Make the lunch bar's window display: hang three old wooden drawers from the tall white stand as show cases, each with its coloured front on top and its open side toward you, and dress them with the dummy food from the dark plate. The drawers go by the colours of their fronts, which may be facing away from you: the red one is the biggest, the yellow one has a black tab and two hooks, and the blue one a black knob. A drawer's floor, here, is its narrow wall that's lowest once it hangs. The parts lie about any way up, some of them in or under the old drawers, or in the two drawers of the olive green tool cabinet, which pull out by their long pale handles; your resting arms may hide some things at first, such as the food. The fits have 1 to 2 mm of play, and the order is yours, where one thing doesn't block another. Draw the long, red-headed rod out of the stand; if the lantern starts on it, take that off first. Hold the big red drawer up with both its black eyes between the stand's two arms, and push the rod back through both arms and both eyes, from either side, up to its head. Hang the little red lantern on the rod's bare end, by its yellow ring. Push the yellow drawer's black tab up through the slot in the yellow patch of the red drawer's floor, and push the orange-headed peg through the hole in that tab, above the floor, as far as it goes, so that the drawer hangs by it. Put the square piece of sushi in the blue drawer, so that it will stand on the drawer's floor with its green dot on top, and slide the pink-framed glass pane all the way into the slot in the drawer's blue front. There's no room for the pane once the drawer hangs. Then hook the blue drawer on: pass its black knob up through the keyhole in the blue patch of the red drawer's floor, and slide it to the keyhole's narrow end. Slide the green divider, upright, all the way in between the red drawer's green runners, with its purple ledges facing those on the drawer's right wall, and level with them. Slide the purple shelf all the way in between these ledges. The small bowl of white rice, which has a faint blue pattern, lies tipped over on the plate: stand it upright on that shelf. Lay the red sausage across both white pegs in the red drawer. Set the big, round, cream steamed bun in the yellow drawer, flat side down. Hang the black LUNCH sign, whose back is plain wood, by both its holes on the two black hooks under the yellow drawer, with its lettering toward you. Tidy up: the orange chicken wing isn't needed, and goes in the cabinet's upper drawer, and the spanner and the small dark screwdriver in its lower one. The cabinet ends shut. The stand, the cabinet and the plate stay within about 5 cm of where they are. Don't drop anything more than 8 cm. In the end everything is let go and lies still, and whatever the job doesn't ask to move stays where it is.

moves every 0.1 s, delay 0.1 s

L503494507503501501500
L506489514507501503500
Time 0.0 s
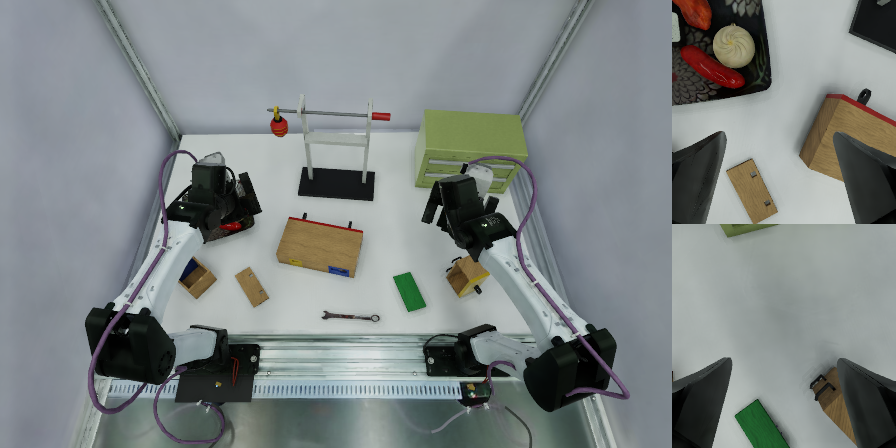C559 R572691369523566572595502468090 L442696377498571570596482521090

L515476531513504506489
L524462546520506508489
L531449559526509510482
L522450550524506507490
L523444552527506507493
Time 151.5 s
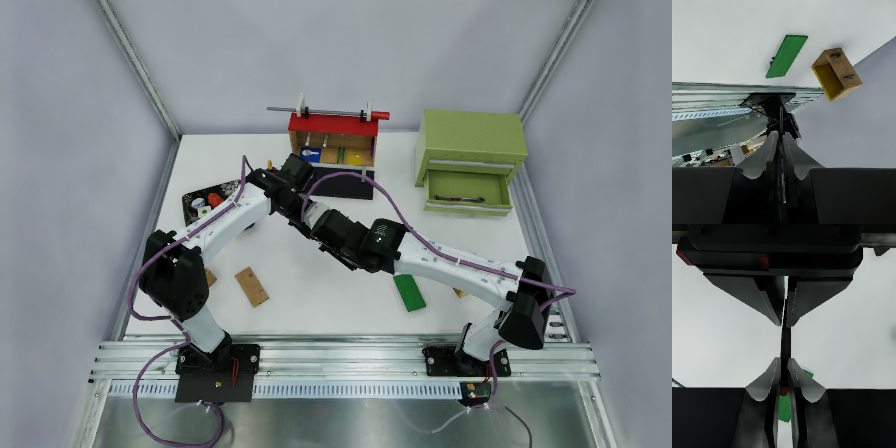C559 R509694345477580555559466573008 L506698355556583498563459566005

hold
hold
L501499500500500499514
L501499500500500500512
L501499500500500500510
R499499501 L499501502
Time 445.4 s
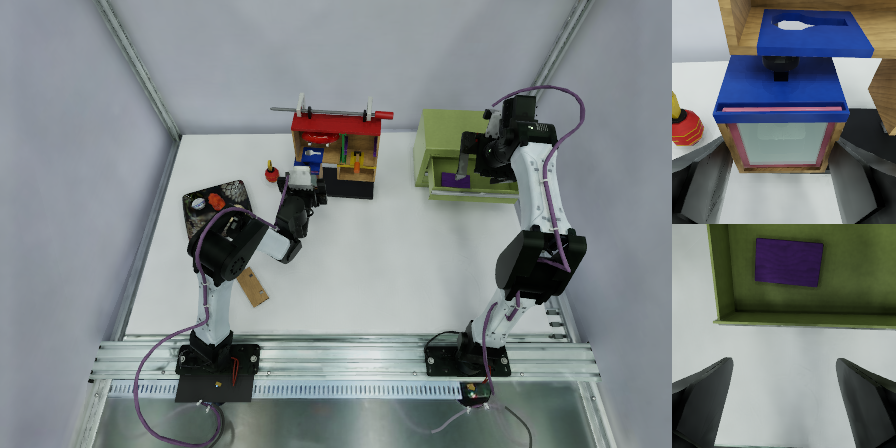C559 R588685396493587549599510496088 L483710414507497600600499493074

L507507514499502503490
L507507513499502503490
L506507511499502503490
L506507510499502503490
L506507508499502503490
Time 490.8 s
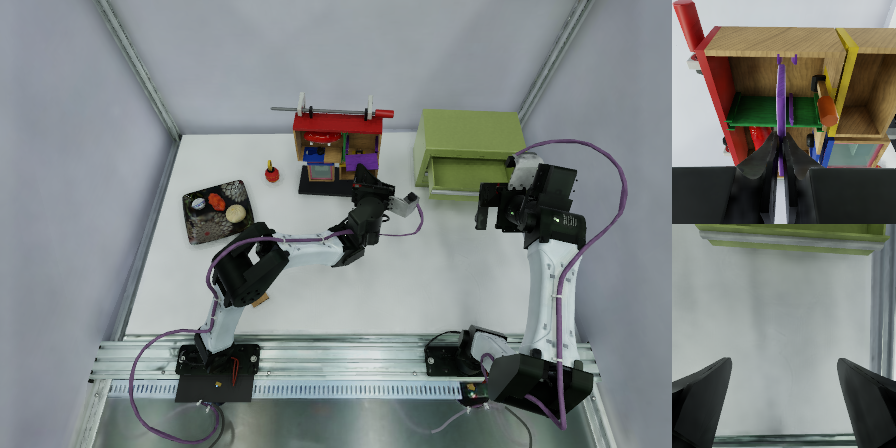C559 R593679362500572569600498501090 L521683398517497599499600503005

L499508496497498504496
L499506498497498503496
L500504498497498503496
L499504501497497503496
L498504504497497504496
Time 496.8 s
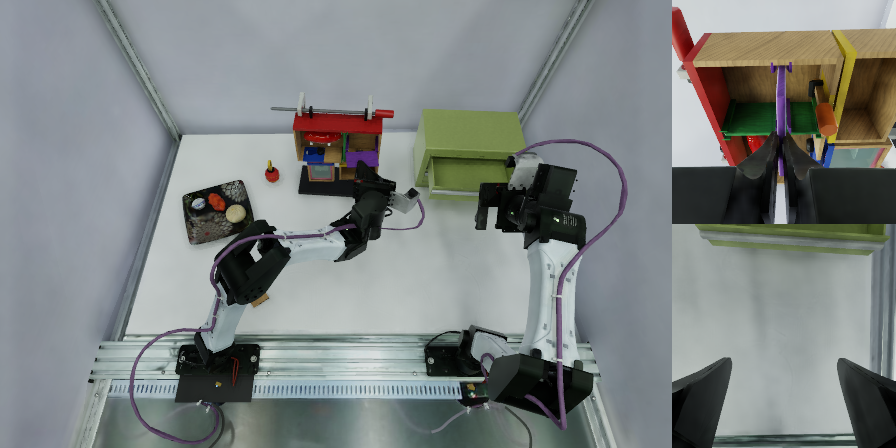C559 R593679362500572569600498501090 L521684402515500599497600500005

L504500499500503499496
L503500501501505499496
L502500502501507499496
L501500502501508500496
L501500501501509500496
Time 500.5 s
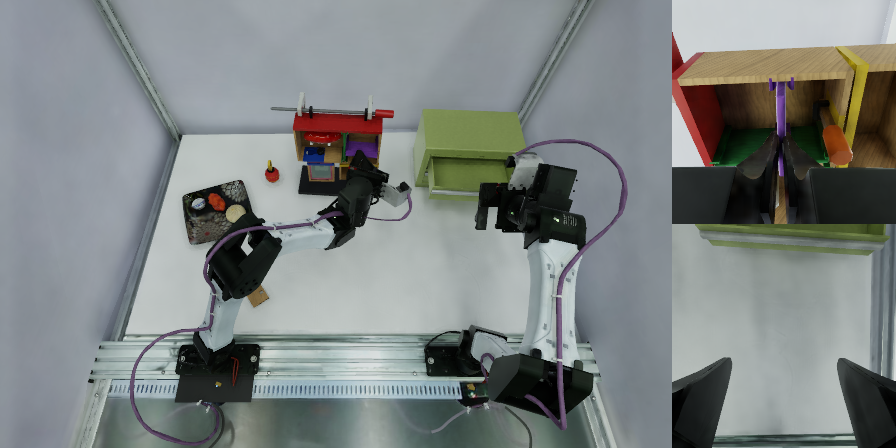C559 R593679362500572569600498501090 L520683410530502595495600499005

L502500516502498498496
L502500515502498498496
L502500514502498498496
L502500512502498498496
L502499511502498498496
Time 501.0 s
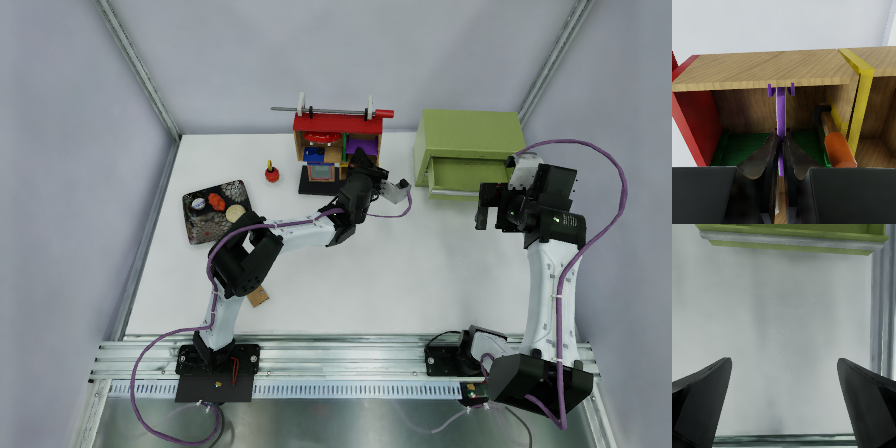C559 R593679362500572569600498501090 L520684412530502595495600499005

L502500511
L502500510
L501500509
L500499505
L499499502
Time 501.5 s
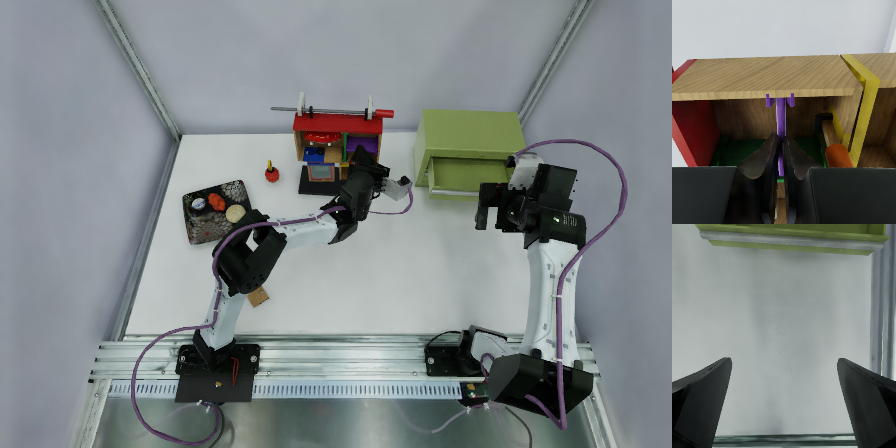C559 R593679362500572569600498501090 L521684414529501596496600500005

hold
hold
hold
hold
hold
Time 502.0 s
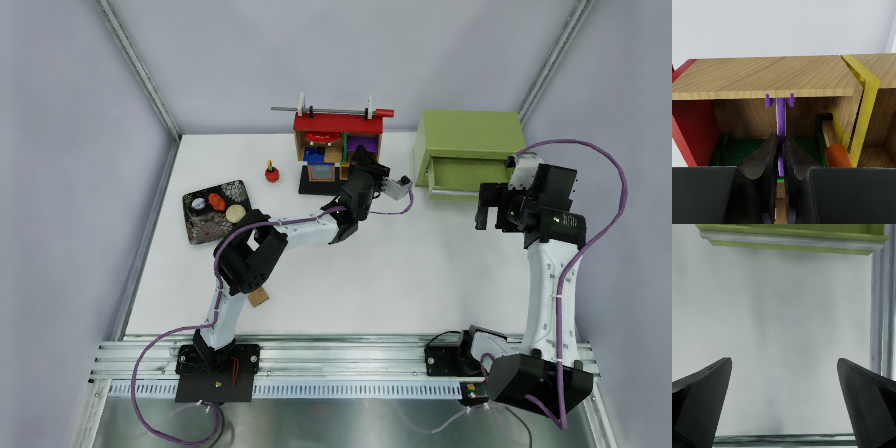C559 R593679362500572569600498501090 L521684415529501596496600501005

L500500501
L500500501500500500496
L500500501500500500514
L500500501500500501514
L500500500500500501512
L501502499
L503505497
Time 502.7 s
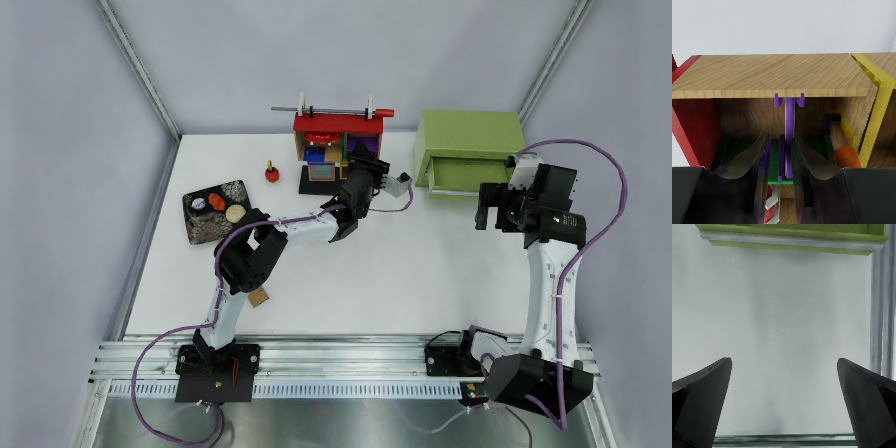C559 R593679362500572569600498501090 L520683416528499596497600502017

L503505497
L503505497
L503505494
L503505492
L500504489
L498504486
L496504482
L495499480
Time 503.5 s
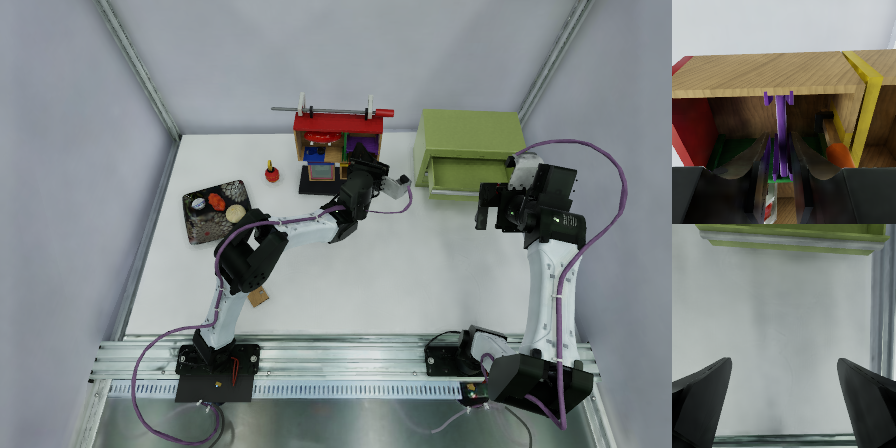C559 R593679362500572569600498501090 L520685415528501596495600501017

L491492475500499498500
L489492470
L481494466499497495500
L474496465498494492500
L462499472498489486512
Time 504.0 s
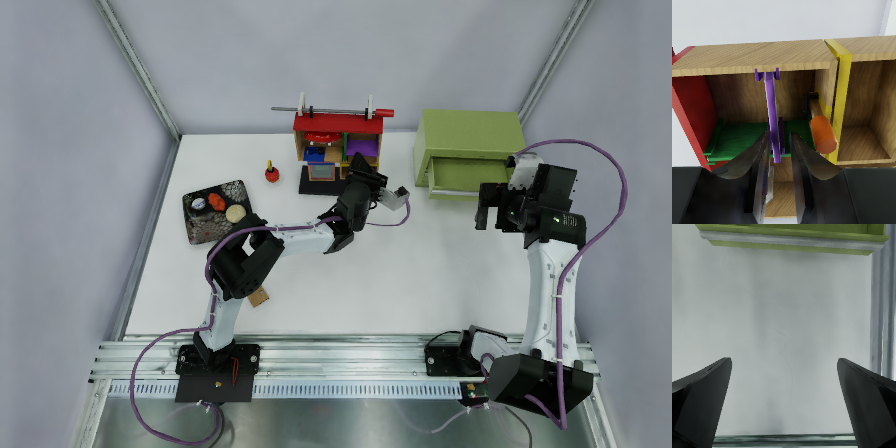C559 R593679362500572569600498501090 L519686407529502596494600500018

L453499480497484480512
L459493487499485481509
L456493489499483478509
L452495489499482477508
L458496489499485480506
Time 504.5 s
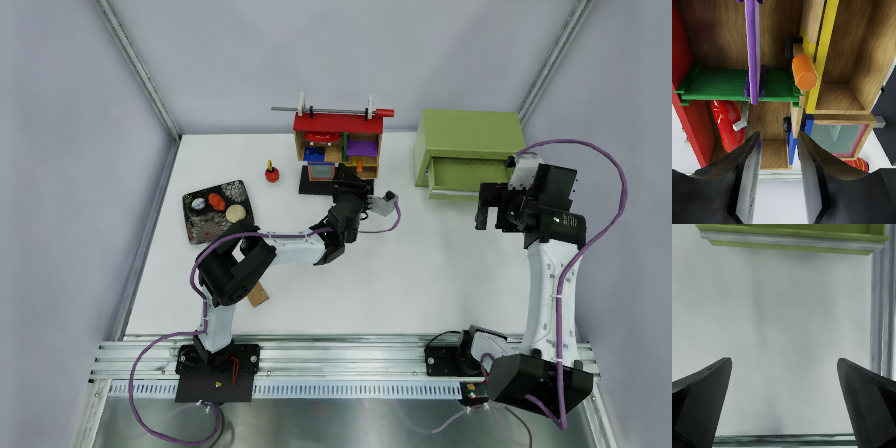C559 R593679362500572569600498501090 L508690401517503599508600496034

L454498489499484479509
L450500490499482478509
L455500492499484481507
L452502491498482480507
L450504490497481479506
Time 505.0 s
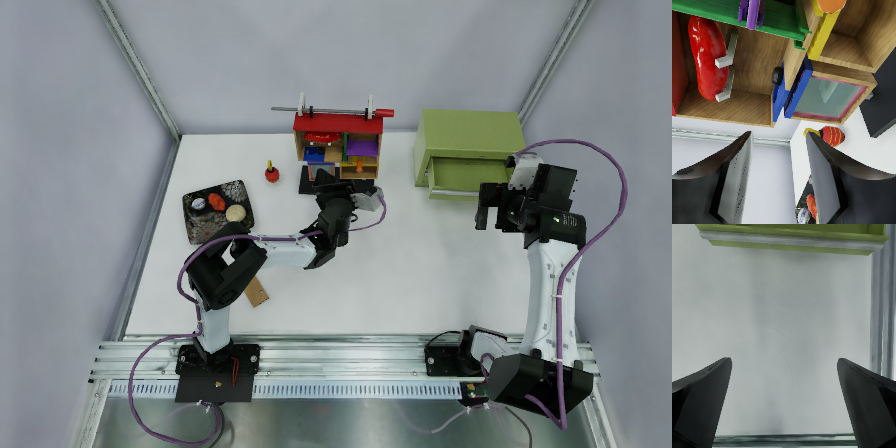C559 R593679362500572569600498501090 L496692399501504600527596496046

L456505489497484483500
L452508489496482482500
L450512489496482481500
L458512490496485485500
L453514490496483485500
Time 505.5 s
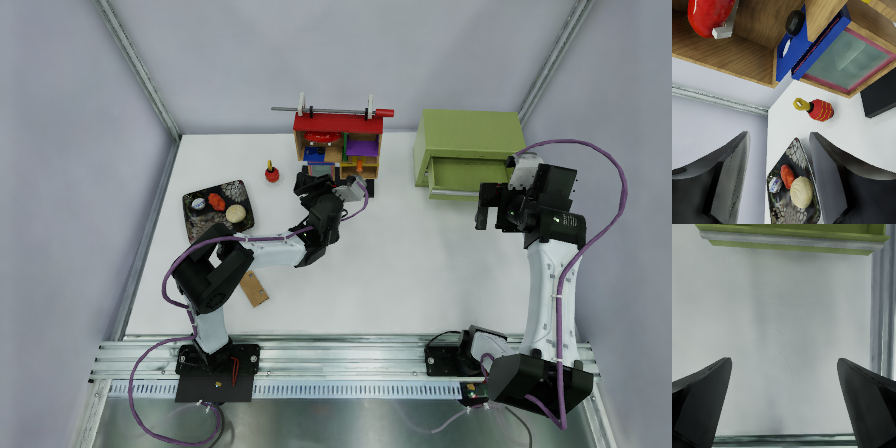C559 R593679362500572569600498501090 L483694398485508599547588500051

L451515490495482483500
L459513489496485487500
L454514490495483485500
L452516489495482484500
L459515490496485487500
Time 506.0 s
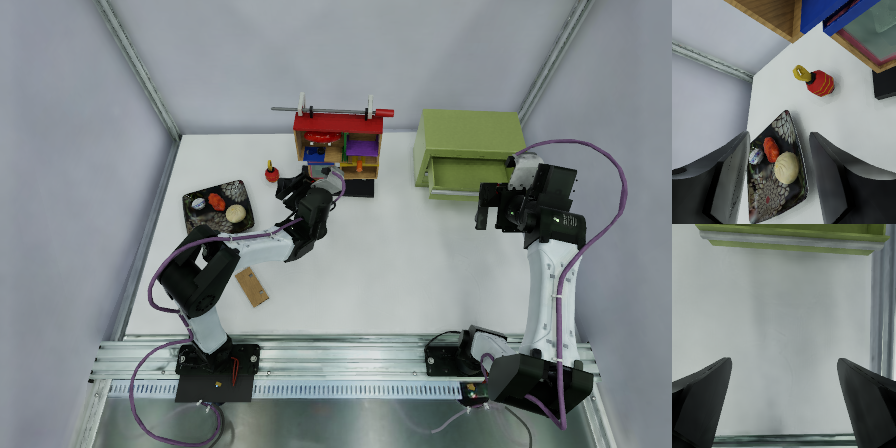C559 R593679362500572569600498501090 L471698398472515595562579505051

L454515491496483485500
L454516491496483484500
L461513491496486487500
L459514493496485485500
L460514494496485483500
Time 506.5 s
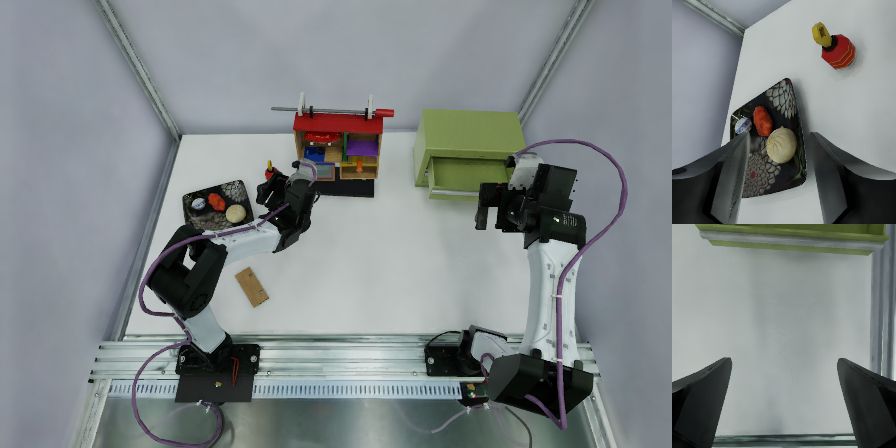C559 R593679362500572569600498501090 L457704398459525587572568515051

L468510495497488486500
L464508497498486484500
L465506499498485482500
L472502499499488484500
L466505500499486483500
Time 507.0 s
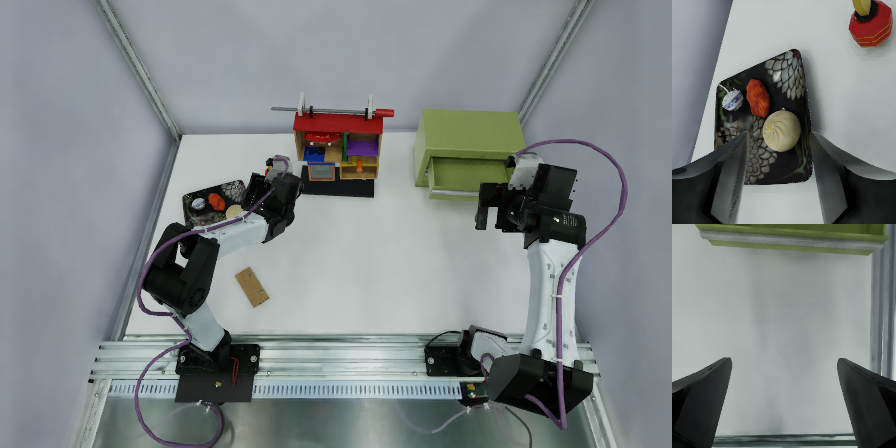C559 R593679362500572569600498501090 L443710398450537578579556524051

L466510498498485482500
L473507497498488485500
L467509499497486484500
L467514499496486483500
L474513498496488486500
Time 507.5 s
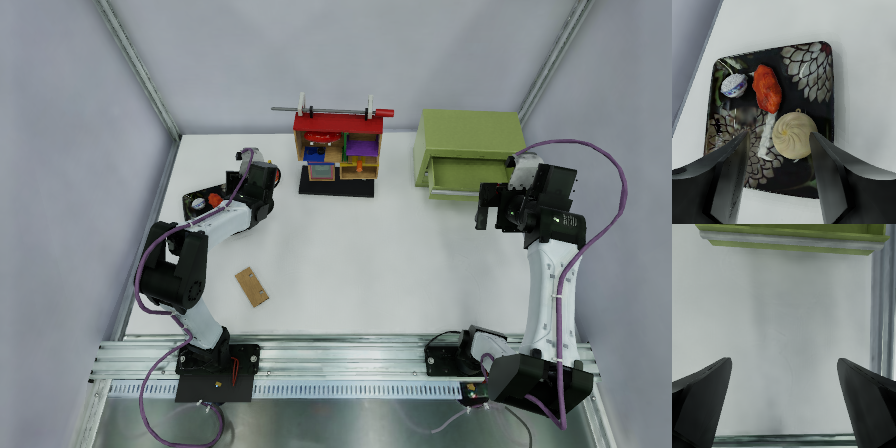C559 R593679362500572569600498501090 L431712400446547570584541537051

L468517498495486485500
L468521497493486484500
L474518497494488486500
L468519496494486485500
L471519495494487485500
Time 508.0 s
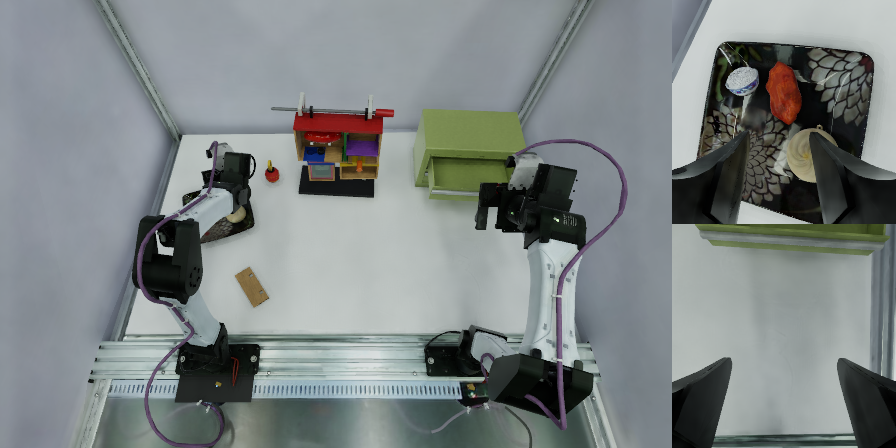C559 R593679362500572569600498501090 L418717402445559559582527550051

L475517496494488486500
L475515496495488487500
L480513494495490489500
L483512495495491490500
L485510495495492492500
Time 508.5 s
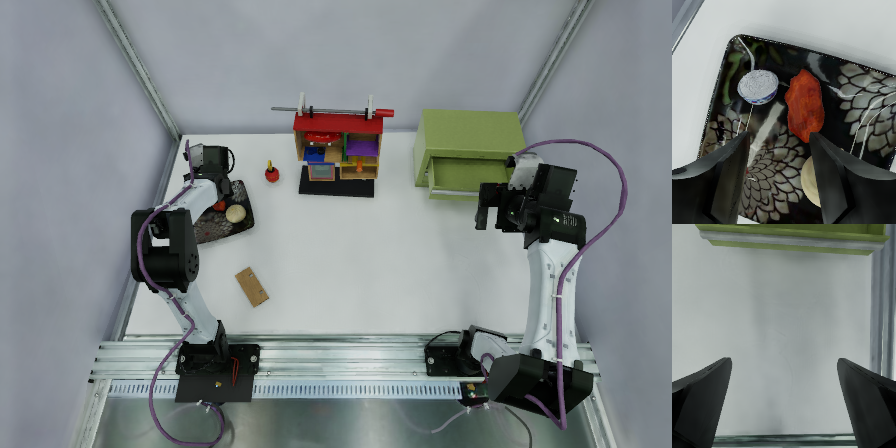C559 R593679362500572569600498501090 L408721404447569550578517560051

L487509494496493493500
L491507493496495495500
L492506493497495496500
L491505495497495497500
L490504495497495497500
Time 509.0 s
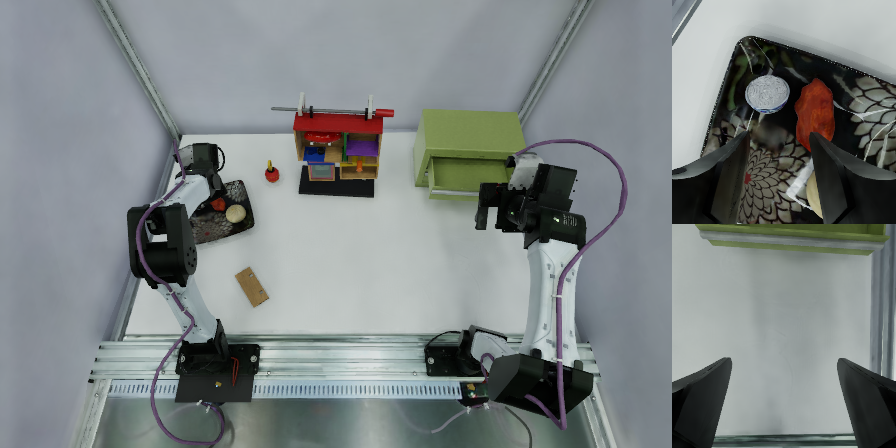C559 R593679362500572569600498501090 L404723404449573546576512564051

L488504495497495497500
L490503494497495498500
L493503494497496498500
L496503494497497499500
L497502493497497499500
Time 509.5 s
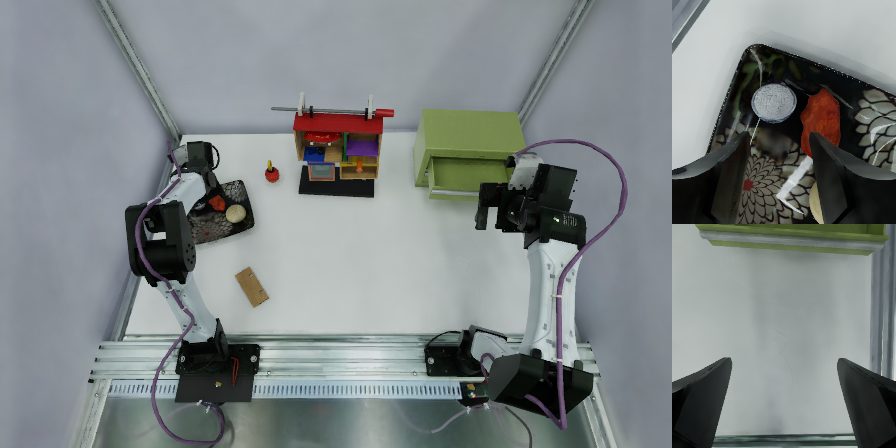C559 R593679362500572569600498501090 L402724405450574544574511566051

L497502493497497499500
L497502493497497499500
L497502494498498500500
L498502495
L499502497
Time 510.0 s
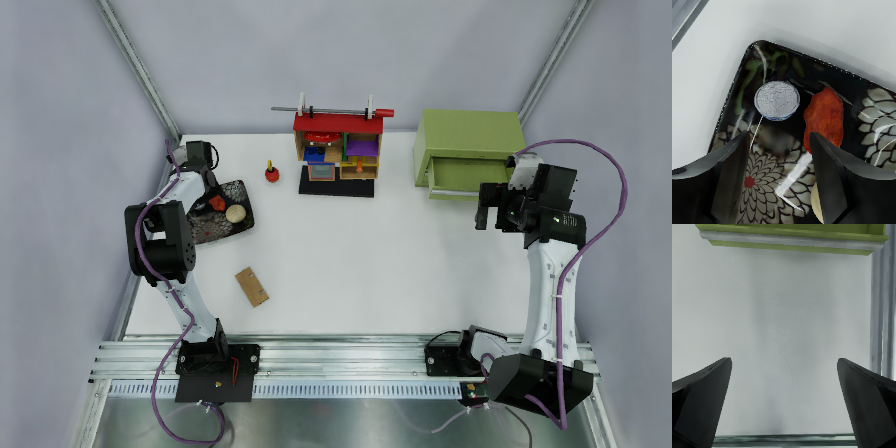C559 R593679362500572569600498501090 L401724404450575543573511567051

L499501497
L499501498
L499501498
hold
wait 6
R495498506504502500495 L497505502498503500500
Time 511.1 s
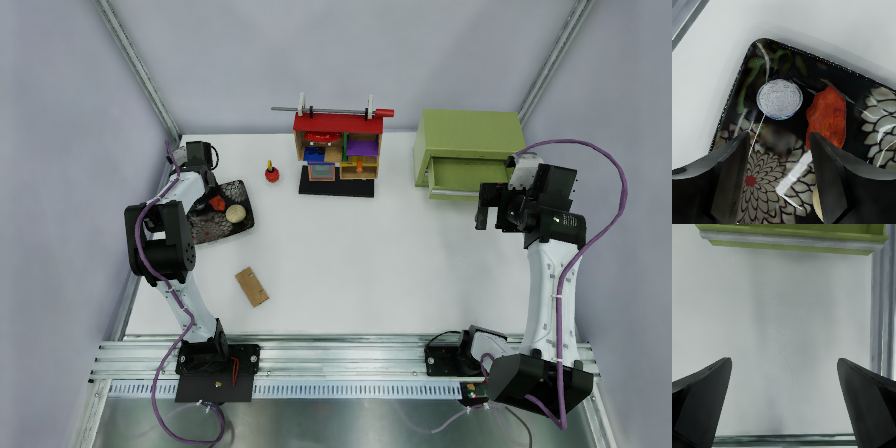C559 R593679362500572569600498501090 L401724403449575542573512568051

R490496512507505500495 L495508505496506499500
R478494520512506500481 L492511509496507498500
R470495524515507500485 L491514513497508497500
R468497525516508501489 L492511518499508497500
R468496527517509501483 L495504521502507497500
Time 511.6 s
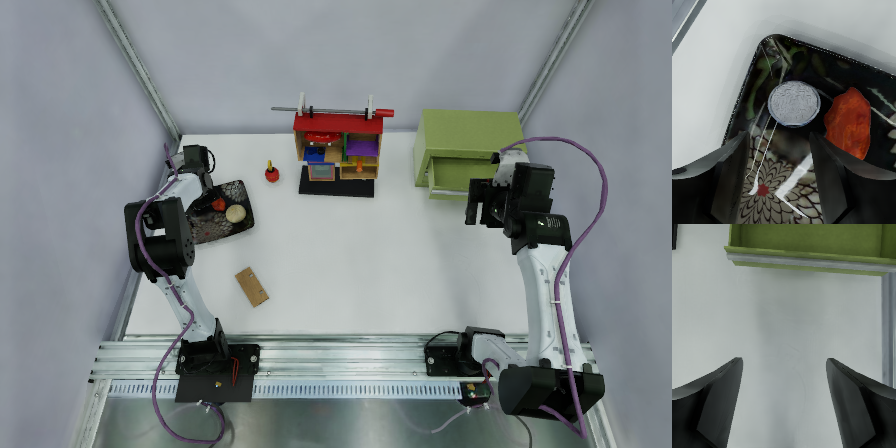C559 R584678366500566575600497503071 L397730401450579537574516565051

R470495528517510502484 L497500522504505498500
R470494528517509502488 L498498521504504498500
R479494523515509502500 L500497519504504498500
R479496523514509501484 L500497518504503498500
R476498524514508501484 L500497517504503498500
